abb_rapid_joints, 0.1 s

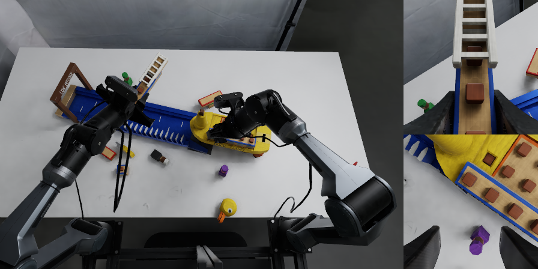R joints 48 94 -73 12 65 8, 270 -87 172, 5 27 -96, 32 -92 -24, 53. L joints -24 71 -53 -7 15 25, 360 159 263, 81 -33 -48, -49 -83 -27, 31. Camera -6 2 851, 38 -2 -92, -1 -100 2
T_ROB_R: MoveAbsJ [47.9,94.0,-73.2,11.8,65.5,8.1], vmax, fine, tool0;
T_ROB_R: g_MoveTo 53.0;
T_ROB_L: MoveAbsJ [-23.6,71.1,-52.5,-6.8,15.4,25.1], vmax, fine, tool0;
T_ROB_L: g_MoveTo 31.4;

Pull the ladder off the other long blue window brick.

T_ROB_R: MoveAbsJ [49.1,93.6,-72.3,13.2,63.9,15.4], vmax, fine, tool0;
T_ROB_R: g_MoveTo 53.2;
T_ROB_L: MoveAbsJ [-23.7,62.8,-43.2,-2.1,11.4,19.8], vmax, fine, tool0;
T_ROB_L: g_MoveTo 0.0;
